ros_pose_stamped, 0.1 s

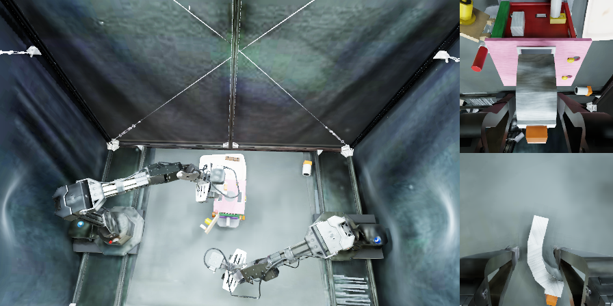R -141 -1 32, 12 31 -94, 93 -36 0, 42. L 130 38 233, -4 -64 -76, 100 -7 0, 44. Camera -212 12 1254, 44 -1 -90, 2 -100 2
right_pose: {position: {x: -0.1408, y: -0.0012, z: 0.0324}, orientation: {x: -0.813, y: -0.556, z: -0.141, w: 0.095}}
right_gripper: {position: 0.0416}
left_pose: {position: {x: 0.1302, y: 0.0377, z: 0.2328}, orientation: {x: 0.686, y: 0.642, z: -0.250, w: 0.235}}
left_gripper: {position: 0.0436}

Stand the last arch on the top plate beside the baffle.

right_pose: {position: {x: -0.1416, y: -0.0001, z: 0.0344}, orientation: {x: -0.814, y: -0.555, z: -0.140, w: 0.100}}
right_gripper: {position: 0.0418}
left_pose: {position: {x: 0.1302, y: 0.0377, z: 0.2328}, orientation: {x: 0.686, y: 0.642, z: -0.250, w: 0.236}}
left_gripper: {position: 0.0000}
